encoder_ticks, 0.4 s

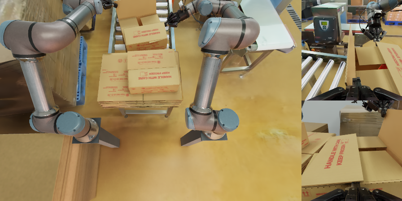R joints 84 -47 70 -88 -33 61, 712 -120 1008, -14 86 -49, 99 17 1, 0. L joints 82 -49 69 -135 -142 -118, 789 215 1102, 15 -81 -56, -99 -17 -2, 0. Camera -182 -2 1822, 36 -1 -93, -2 -100 0
3002,1508,2848,1052,1677,2737,0,2983,1491,2830,514,428,701,0

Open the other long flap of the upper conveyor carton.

3006,1470,2859,1052,1664,2758,0,2983,1491,2831,514,428,701,0
